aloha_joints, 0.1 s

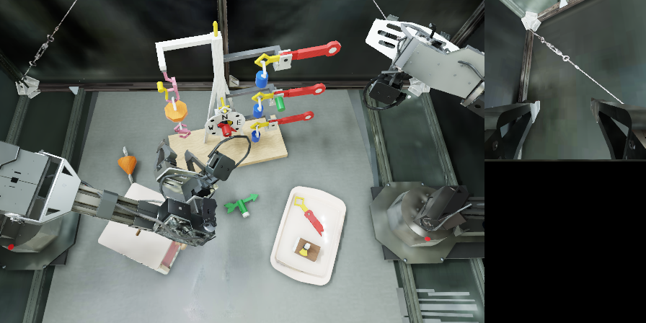R joints -43 -25 24 125 -81 82, 308 -384 330, 72 -41 -55, 49 87 0, 62. L joints -7 29 8 64 103 -78, 142 111 146, 93 32 -20, -3 60 80, 62. Camera -196 -27 821, 42 -2 -91, -2 -100 1
[-0.127, 0.505, 0.147, 1.115, 1.789, -1.368, 0.98, -0.743, -0.445, 0.419, 2.188, -1.407, 1.438, 0.97]

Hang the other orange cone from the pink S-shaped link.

[-0.053, 0.325, 0.221, 0.894, 1.689, -0.958, 1.00, -0.743, -0.445, 0.419, 2.188, -1.407, 1.438, 0.98]
